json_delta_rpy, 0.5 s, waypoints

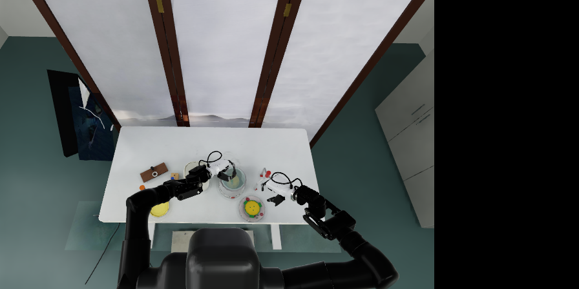R 339 -234 251, -27 58 -77, 91 42 0, 40, tips -53 122 179, -56 183 195, -58 128 143, -77 133 132, -96 140 122. L 470 -106 175, -22 -79 -57, 96 -28 2, 21, tips 38 117 198, 41 174 210, 43 126 150, 65 130 145, 85 133 139. Camera 22 -6 1269, 49 -1 -87, 0 -100 1

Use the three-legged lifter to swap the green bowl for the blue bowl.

{"right": {"position": {"x": -0.4, "y": -0.1, "z": -0.1}, "grip": 0.52, "thumb": {"thumb_x": 0.0, "thumb_y": 0.6, "thumb_z": -0.2}, "index": {"index_x": -0.2, "index_y": -0.8, "index_z": 0.0}}, "left": {"position": {"x": 0.7, "y": 0.0, "z": 1.2}, "rotation": {"roll": -0.1, "pitch": -0.1, "yaw": 0.0}, "grip": 0.47, "thumb": {"thumb_x": -0.4, "thumb_y": -7.1, "thumb_z": 0.4}, "index": {"index_x": -0.2, "index_y": 7.4, "index_z": 0.5}, "ring": {"ring_x": 0.0, "ring_y": 0.0, "ring_z": -0.1}}}
